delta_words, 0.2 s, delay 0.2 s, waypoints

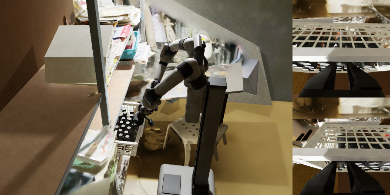R -49 1279 1694, -46 89 7, -14 0 -99, 26. L -86 1280 1523, -49 87 7, -14 0 -99, 26. Camera 1082, 0 56 83, 100 0 0

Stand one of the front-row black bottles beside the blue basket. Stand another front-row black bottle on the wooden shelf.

R up 30 tipaway 0 close 26 L up 30 tipaway 0 close 26
